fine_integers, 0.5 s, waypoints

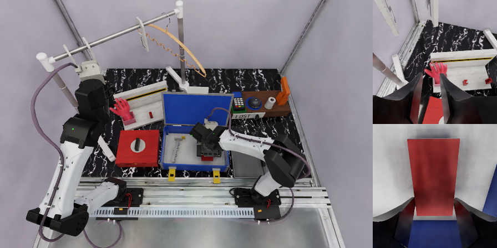R 190 -90 40, 33 -2 -94, -3 -100 1, 57. L 294 315 381, 92 30 -25, 30 -95 -3, 24. Camera -171 12 947, 50 0 -86, 0 -100 0
19010,-8959,3982,30826,-414,5188,5689,29424,31510,38108,-23095,-3246,-17790,2411

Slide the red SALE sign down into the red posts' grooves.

19235,-8753,4914,30883,-441,5292,4280,29425,31520,38087,-23088,-3249,-17784,2420
